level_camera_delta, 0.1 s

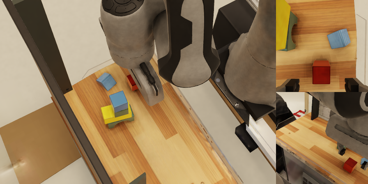R -4 798 400, 6 100 3, -45 0 89, 62. Camera 851, 0 91 41, 100 0 0

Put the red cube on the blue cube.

R498499498500500499499
